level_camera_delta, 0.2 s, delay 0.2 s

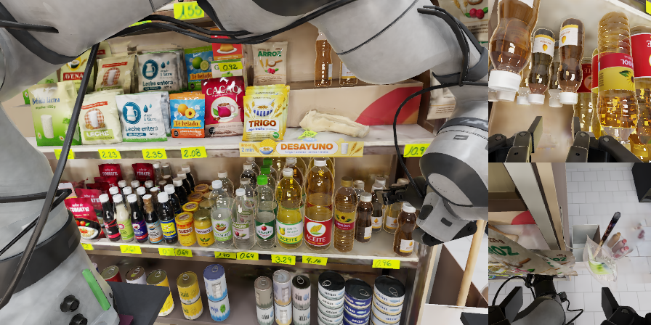R 451 -59 482, 9 88 46, 98 1 -21, 88. L 338 362 621, -18 43 88, -97 4 -22, 39. Camera 556, -3 37 93, 100 8 0

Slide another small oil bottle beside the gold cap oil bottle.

L495516509496487503501
